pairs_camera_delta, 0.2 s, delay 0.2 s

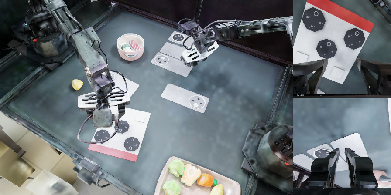R 172 -136 898, -20 28 94, -84 45 -31, 10. L -124 67 744, 1 66 75, -99 13 -10, 57. Camera 683, 0 -59 -81

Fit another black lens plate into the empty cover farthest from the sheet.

R: position x=-7 y=+4 z=+2 rotation rx=+2.2 ry=-5.7 rz=-3.7 grip=-1 | L: position x=-15 y=+28 z=-22 rotation rx=+1.9 ry=+6.0 rz=+7.8 grip=+1
